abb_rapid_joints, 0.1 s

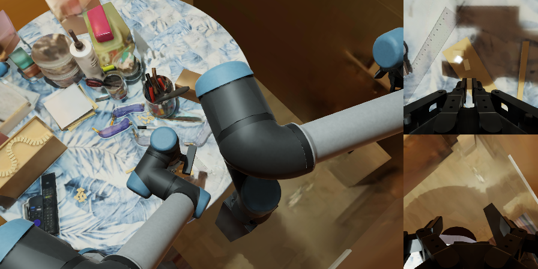R joints -290 -100 100 -90 -90 18, -15 -667 338, 0 0 -100, -79 61 0, 85. L joints -249 -84 133 -139 -90 74, 270 -94 48, 0 0 -100, -60 80 0, 8. Camera -21 18 1106, 29 -24 -93, -64 -77 0
T_ROB_R: MoveAbsJ [-289.9,-100.0,100.0,-90.0,-90.0,18.1], vmax, fine, tool0;
T_ROB_R: g_MoveTo 84.9;
T_ROB_L: MoveAbsJ [-248.8,-84.3,133.2,-139.0,-90.2,74.3], vmax, fine, tool0;
T_ROB_L: g_MoveTo 8.2;

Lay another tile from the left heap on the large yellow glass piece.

T_ROB_L: MoveAbsJ [-248.8,-83.7,133.5,-140.0,-90.2,67.3], vmax, fine, tool0;
T_ROB_L: g_MoveTo 0.2;
